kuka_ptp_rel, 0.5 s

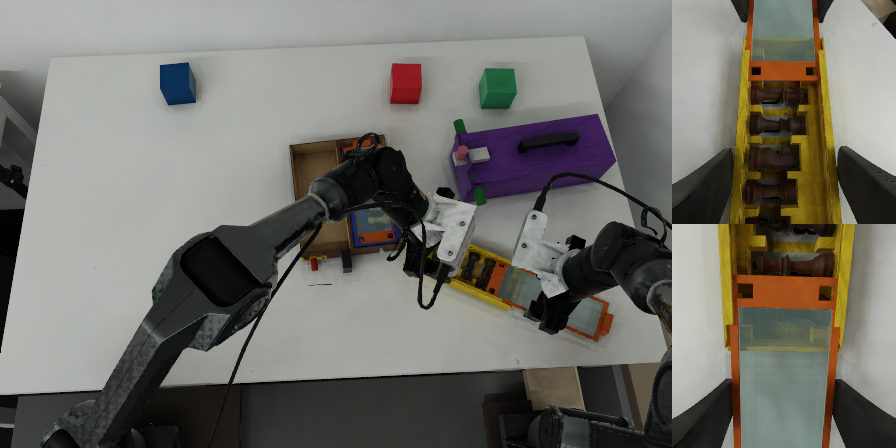R joints -12 85 -32 14 41 -87, 202 -311 29, 6 10 -99, 89 -46 1, 64. L joints -48 141 -114 -45 61 90, 267 -182 37, -29 -56 -77, -89 46 -1, 69. Camera 0 -1 853, 37 -1 -93, -3 -100 0

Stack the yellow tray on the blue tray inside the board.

R: PTP_REL {A1 0.14, A2 0.12, A3 -0.47, A4 -0.09, A5 0.38, A6 0.30}
R: GRIP(78.6)
L: GRIP(28.0)
